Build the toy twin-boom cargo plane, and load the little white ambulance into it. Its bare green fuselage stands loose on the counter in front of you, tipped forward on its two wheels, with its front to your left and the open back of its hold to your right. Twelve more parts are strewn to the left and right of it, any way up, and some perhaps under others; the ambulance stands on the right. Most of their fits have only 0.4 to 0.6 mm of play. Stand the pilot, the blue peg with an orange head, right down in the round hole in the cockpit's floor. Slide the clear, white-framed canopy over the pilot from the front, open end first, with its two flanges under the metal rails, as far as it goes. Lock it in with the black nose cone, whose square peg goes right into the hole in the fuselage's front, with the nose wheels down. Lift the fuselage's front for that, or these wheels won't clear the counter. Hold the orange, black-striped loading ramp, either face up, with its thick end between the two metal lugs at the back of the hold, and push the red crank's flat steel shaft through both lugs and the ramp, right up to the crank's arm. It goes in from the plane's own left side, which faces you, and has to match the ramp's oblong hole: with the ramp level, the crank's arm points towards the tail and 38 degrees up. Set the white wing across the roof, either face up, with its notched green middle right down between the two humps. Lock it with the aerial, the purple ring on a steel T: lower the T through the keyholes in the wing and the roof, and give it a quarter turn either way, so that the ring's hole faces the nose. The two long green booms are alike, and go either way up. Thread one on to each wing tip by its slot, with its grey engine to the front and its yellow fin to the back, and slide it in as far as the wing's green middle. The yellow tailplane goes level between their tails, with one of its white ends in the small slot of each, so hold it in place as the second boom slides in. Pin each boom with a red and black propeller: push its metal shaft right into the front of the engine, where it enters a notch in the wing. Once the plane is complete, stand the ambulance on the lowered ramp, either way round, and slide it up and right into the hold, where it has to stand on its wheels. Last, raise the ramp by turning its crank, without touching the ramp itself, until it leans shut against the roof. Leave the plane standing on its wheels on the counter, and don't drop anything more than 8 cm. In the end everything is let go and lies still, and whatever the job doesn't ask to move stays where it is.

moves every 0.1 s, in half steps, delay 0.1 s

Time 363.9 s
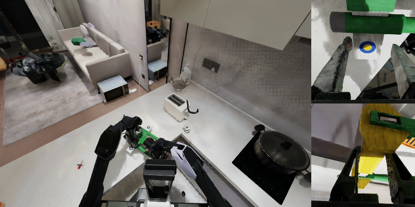C546 R508726347514595529411499546030 L457718363495600496582502443055

L498508500
L498514498496500500500
L496528496
L494540496
L496542498
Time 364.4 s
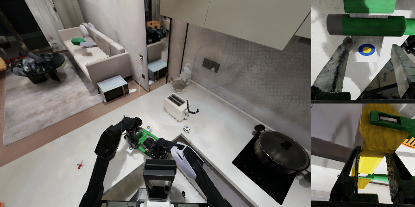C546 R508726347514595529411499546030 L457721362495600495582501443055

L498534502
L507524512
L511514515
L511508517
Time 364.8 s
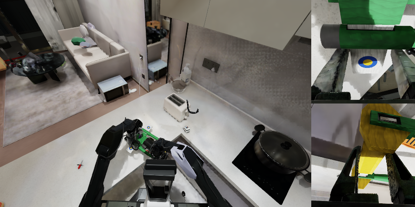C546 R508726347514595529411499546030 L457726363494600494582501443055

L511506517
L511506517
L511506517
L509506517506498498500
